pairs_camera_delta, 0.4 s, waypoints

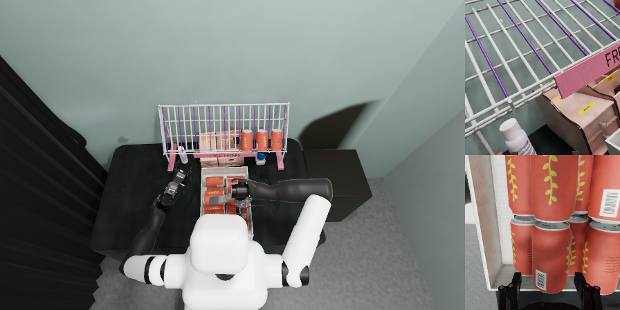R 29 292 1217, -1 55 84, -4 -84 54, 72. L -280 60 1385, 28 -74 61, 86 48 18, 72. Camera 1324, 0 -54 -84

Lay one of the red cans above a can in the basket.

R: position x=-5 y=+23 z=+48 rotation rx=+0.2 ry=+0.4 rz=+0.0
